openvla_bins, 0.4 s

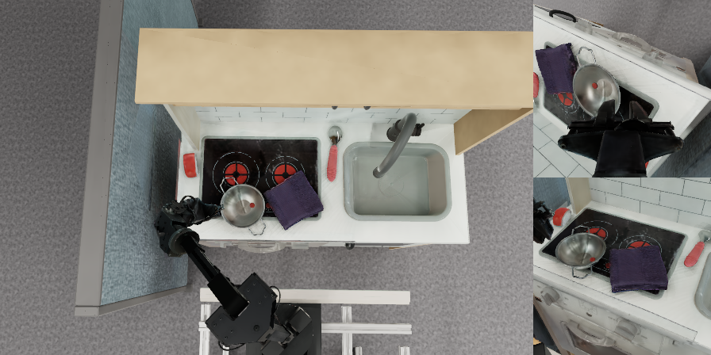R -117 78 995, 42 0 91, -84 39 38, 22. Camera 1120, -1 -19 -98

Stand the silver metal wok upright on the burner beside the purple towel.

141 129 148 128 128 128 99
